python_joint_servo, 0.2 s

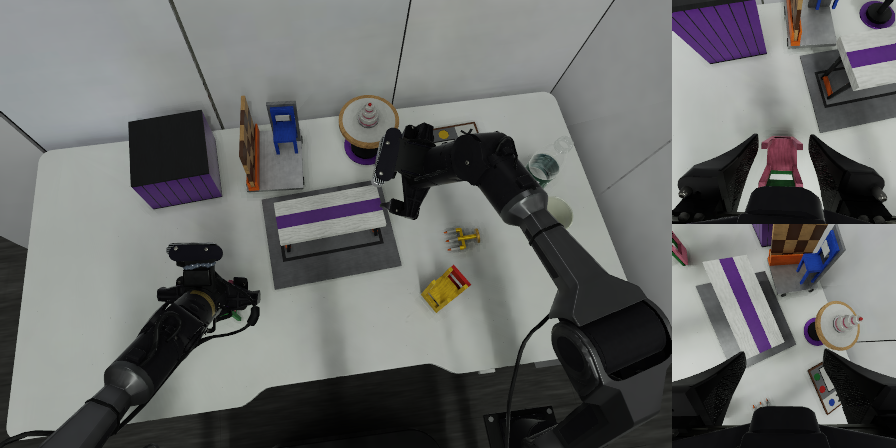R joints 14 111 -93 19 52 -68, 450 -129 180, 35 36 -86, 92 -31 24, 99. L joints -26 87 -42 24 23 -36, 318 191 98, 49 -8 -87, -15 -99 0, 66. Camera 109 12 860, 36 -4 -93, -12 -99 0
right.servo_j([0.247, 1.933, -1.631, 0.328, 0.916, -1.195])
right.gripper.move(0.099)
left.servo_j([-0.451, 1.510, -0.740, 0.412, 0.400, -0.622])
left.gripper.move(0.066)

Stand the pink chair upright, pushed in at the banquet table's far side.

right.gripper.move(0.100)
left.servo_j([-0.449, 1.509, -0.734, 0.428, 0.390, -0.631])
left.gripper.move(0.060)
